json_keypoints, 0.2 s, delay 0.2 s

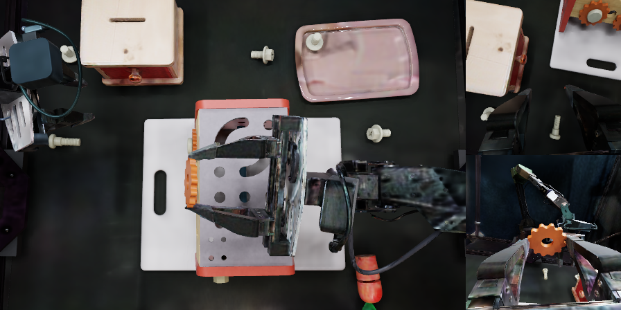R 20 45 292, 2 98 19, 96 -7 26, 49. L 151 234 136, 13 -57 -81, -97 -24 2, 43. Camera 1 4 698, 12 1 -99, 0 -100 -1
{"right": {"points": [18.3, -72.6, 269.5, -13.0, 47.5, 283.1, 53.8, 43.0, 300.8]}, "left": {"points": [136.0, 302.8, 233.3, 120.7, 226.6, 136.6, 182.1, 241.7, 135.7]}}

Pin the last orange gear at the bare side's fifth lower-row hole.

{"right": {"points": [18.1, -72.5, 269.5, 7.5, 46.3, 288.6, 33.3, 44.5, 295.4]}, "left": {"points": [148.2, 348.2, 211.3, 115.5, 290.6, 106.4, 177.4, 299.0, 101.3]}}
